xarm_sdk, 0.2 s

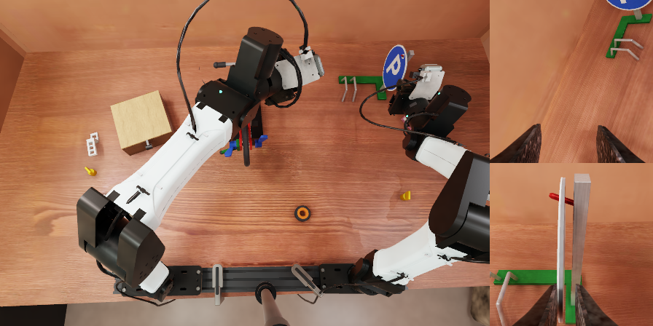R 494 -394 138, 94 -3 -34, -3 -100 -1, 14. L 445 -71 280, 66 -56 -51, -74 -35 -57, 39. Camera 60 23 786, 32 2 -95, -1 -100 -2
right.set_servo_cartesian([493.9, -394.3, 138.2, -178.7, -70.1, -3.1])
right.set_gripper_position(131)
left.set_servo_cartesian([445.2, -71.1, 280.3, -131.6, -40.2, -100.6])
left.set_gripper_position(364)

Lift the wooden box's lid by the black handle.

right.set_servo_cartesian([473.5, -391.6, 147.1, -179.2, -70.3, -2.6])
right.set_gripper_position(134)
left.set_servo_cartesian([424.8, 19.4, 308.7, -148.3, -45.9, -68.1])
left.set_gripper_position(372)
